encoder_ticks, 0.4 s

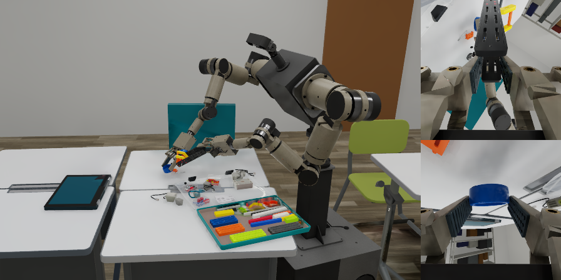R joints -117 -112 -72 77 -151 17 -26, 583 -114 54, 69 30 -66, -35 93 6, 48. L joints -137 -108 124 -116 -22 70 -93, 464 43 189, 42 -85 -33, 59 -2 81, 23. Camera 993 1618 833, -32 -88 -34, -94 34 0
717,770,1225,2929,324,2242,1747,48,490,815,3462,725,1795,2842,992,23

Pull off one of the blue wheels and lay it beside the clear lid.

670,745,1178,2849,313,2209,1727,42,483,828,3472,727,1792,2835,844,0
